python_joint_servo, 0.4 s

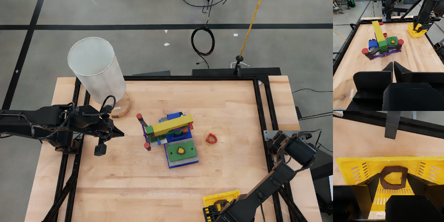R joints 47 118 79 -51 0 -54, -262 -202 31, 2 -1 -100, -19 98 -1, 61. L joints 2 45 40 -36 1 3, -3 198 216, -1 -76 -65, -100 3 -1, 0. Camera -271 15 1049, 40 1 -92, 1 -100 -1
right.servo_j([0.818, 2.059, 1.378, -0.897, -0.005, -0.944])
right.gripper.move(0.061)
left.servo_j([0.026, 0.794, 0.707, -0.631, 0.013, 0.044])
left.gripper.move(0.000)

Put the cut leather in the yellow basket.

right.servo_j([0.819, 2.071, 1.358, -0.862, -0.005, -0.948])
right.gripper.move(0.020)
